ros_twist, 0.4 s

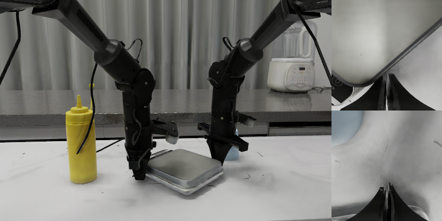R 327 -138 25, 6 4 -100, -87 -49 -8, 0. L 276 59 19, 12 -1 -99, -99 6 -12, 0. Camera -285 19 291, 98 -4 -21, -4 -100 0

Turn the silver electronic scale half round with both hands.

right_twist: {linear: {x: -0.043, y: -0.001, z: 0.005}, angular: {x: 0.09, y: 0.00, z: -0.27}}
right_gripper: {position: 0.000}
left_twist: {linear: {x: 0.030, y: 0.005, z: 0.000}, angular: {x: 0.01, y: -0.02, z: -0.33}}
left_gripper: {position: 0.000}
